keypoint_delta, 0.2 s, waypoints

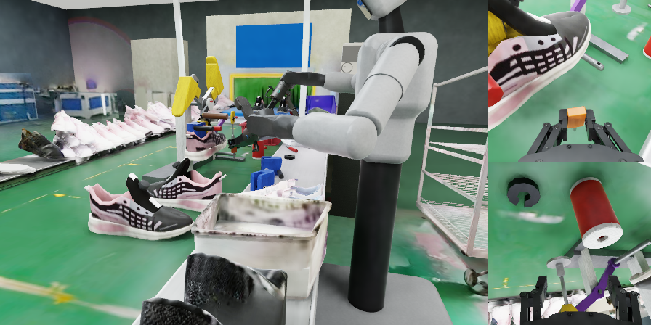R 77 200 1523, -54 81 -24, 15 -20 -97, 69. L -33 235 1157, -38 42 82, 91 -1 42, 20. Camera 328, 0 25 97, 100 -1 0

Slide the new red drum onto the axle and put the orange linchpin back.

R492489461509506508563538512 L500500500482500491518500508
